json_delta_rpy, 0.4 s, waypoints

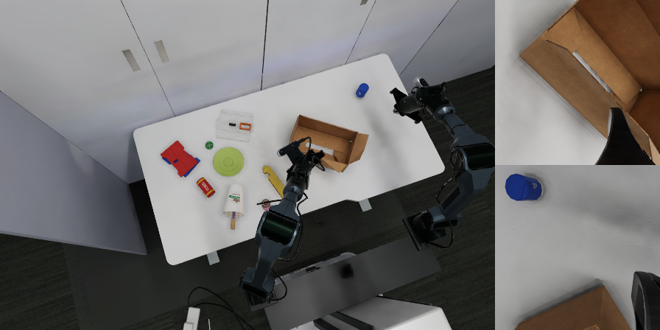R 404 -377 242, 23 -4 -97, -91 -36 -21, 0. L 355 -15 204, 47 -47 -75, 6 -83 56, 33. Camera 48 321 1455, 26 -9 -96, -32 -95 0

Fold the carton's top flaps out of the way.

{"right": {"position": {"x": 0.1, "y": -0.1, "z": 0.1}}, "left": {"position": {"x": 10.0, "y": -7.3, "z": -7.7}, "rotation": {"roll": -1.2, "pitch": 23.3, "yaw": 16.8}, "grip": 0.34}}
